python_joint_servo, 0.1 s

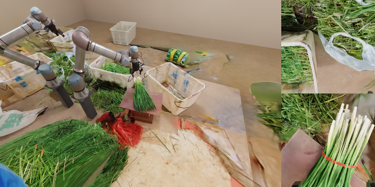R joints 34 -68 97 -123 -98 72, 427 -663 512, -9 -12 -99, 80 -60 0, 88. L joints 72 -126 112 -101 -82 -16, 370 272 819, 46 0 -89, -1 100 0, 87. Camera -557 -1173 1350, 63 30 -71, 43 -91 0
right.servo_j([0.594, -1.180, 1.698, -2.139, -1.705, 1.255])
right.gripper.move(0.088)
left.servo_j([1.263, -2.201, 1.950, -1.771, -1.427, -0.276])
left.gripper.move(0.087)

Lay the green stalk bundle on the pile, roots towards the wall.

right.servo_j([0.574, -1.071, 1.674, -2.199, -1.760, 1.472])
